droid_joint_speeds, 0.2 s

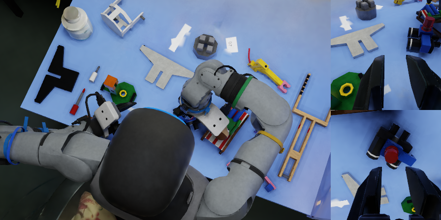R joints -91 -27 74 0 -40 -79 54, 197 -18 100, 0 0 -100, -94 35 0, 27. L joints 29 78 -42 -27 -27 -35 16, 153 115 80, 74 -60 -30, -63 -78 0, 24. Camera -14 -32 1008, 20 8 -98, 36 -93 0

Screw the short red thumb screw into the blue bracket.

[-0.61, -0.16, 0.69, -0.27, -0.44, 0.57, -1.03, 0.67, 0.00, 0.00, 0.00, 0.00, 0.00, 0.00, 0.00, 0.70]
